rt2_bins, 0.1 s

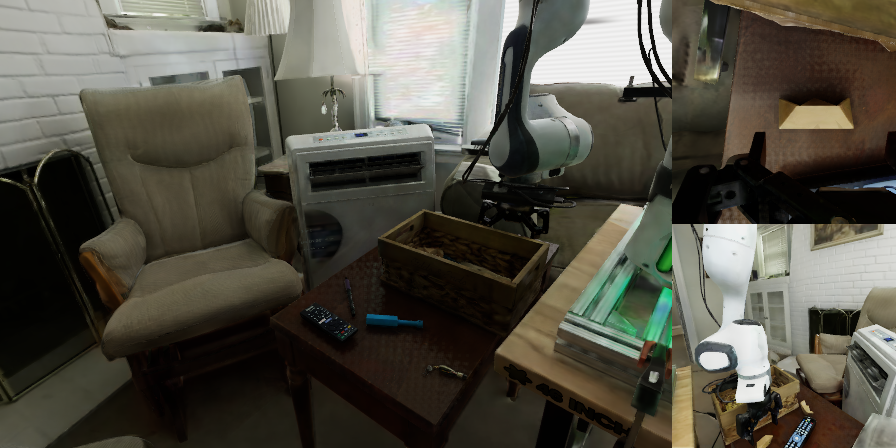R 302 -154 52, 2 -2 -100, 96 29 1, 84. Camera -13 666 512, 68 -59 -43, -68 -73 -7

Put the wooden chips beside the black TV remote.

0 128 128 143 128 128 128 1
